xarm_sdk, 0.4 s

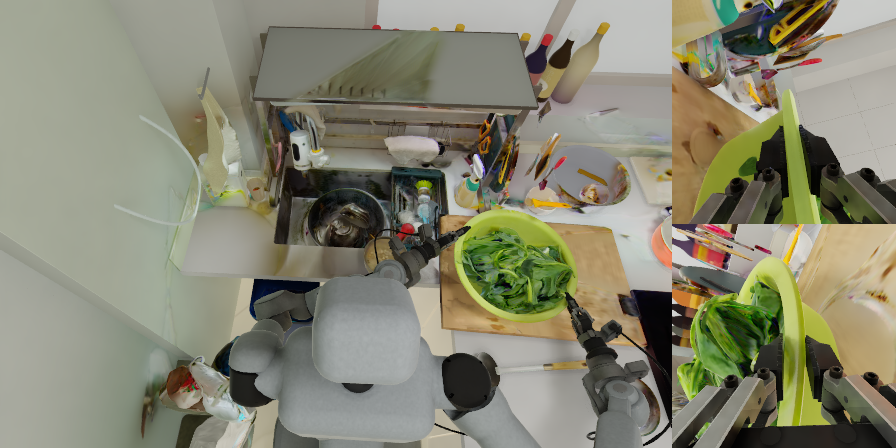R 279 -595 149, 95 8 -30, -25 -40 -88, 19. L 479 -333 164, 56 -83 -4, -16 -16 97, 11. Camera -136 27 1216, 50 4 -86, 6 -100 -1
right.set_servo_cartesian([279.4, -594.9, 148.6, -109.0, -21.0, -77.9])
right.set_gripper_position(158)
left.set_servo_cartesian([478.8, -332.5, 163.8, 92.5, -12.7, 33.4])
left.set_gripper_position(93)

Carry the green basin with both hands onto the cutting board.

right.set_servo_cartesian([277.6, -597.6, 129.5, -109.4, -20.5, -78.0])
right.set_gripper_position(0)
left.set_servo_cartesian([475.6, -336.8, 147.3, 92.5, -13.2, 33.0])
left.set_gripper_position(0)
